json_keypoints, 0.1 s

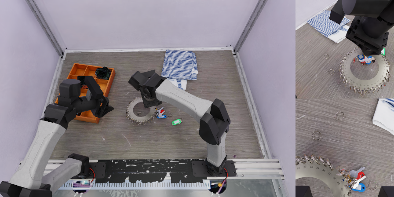R 274 -27 131, 40 1 -92, 21 -97 9, 27. L 232 163 227, 47 -70 -54, -84 -55 -1, 44. Camera -147 -22 946, 49 2 -87, -1 -100 -3
{"right": {"points": [225.3, -27.8, 240.4, 268.7, -4.3, 128.5, 278.7, -49.7, 132.6]}, "left": {"points": [175.3, 247.2, 291.0, 204.7, 145.5, 226.2, 258.3, 180.6, 227.0]}}

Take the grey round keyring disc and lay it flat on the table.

{"right": {"points": [227.3, -26.2, 263.3, 282.1, -5.7, 158.0, 286.2, -25.3, 158.3]}, "left": {"points": [174.9, 223.9, 273.6, 178.8, 117.5, 209.6, 239.0, 139.7, 208.5]}}
